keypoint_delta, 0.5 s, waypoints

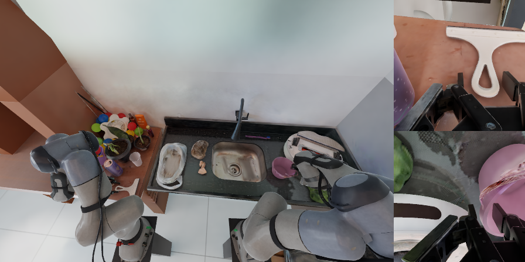R 597 982 469, -8 89 45, -97 -18 19, 29. L -567 1079 392, 85 51 8, 9 0 -100, 55. Camera 1058, -2 78 63, 100 3 0

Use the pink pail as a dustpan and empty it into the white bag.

R500500500472495505528505495 L501498498494504544502504459
